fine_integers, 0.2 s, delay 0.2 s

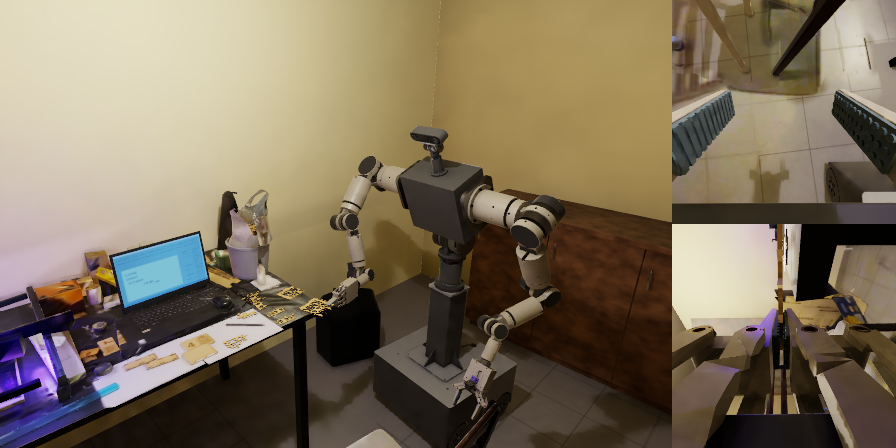R 635 -93 12, 95 32 -1, -1 0 -100, 2. L 438 434 -238, 52 1 -85, -1 -100 -2, 75. Base. Camera 1526 1153 911, -56 -75 -34, -80 60 0
63537,-9305,1181,-13544,9732,-9631,211,43770,43449,-23820,-30115,216,-8482,7519,0,0,0

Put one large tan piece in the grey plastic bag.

63989,-11240,8145,-14176,11042,-9761,0,43749,43452,-23840,-30115,214,-8472,7519,-16,-9,-3
